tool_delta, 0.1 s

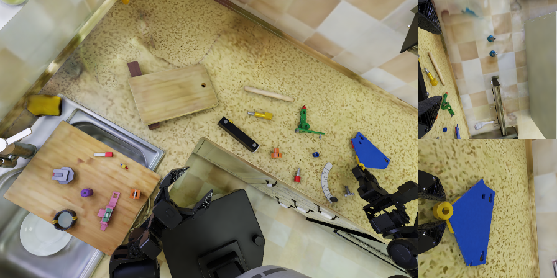R 736 775 50, 33 63 70, 88 5 -47, 31. L 70 617 12, 69 -16 70, 72 19 -67, 92. Camera 799, 14 97 19, 99 -14 0

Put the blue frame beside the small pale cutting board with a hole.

R517500493502489502469 L500500500500500500500
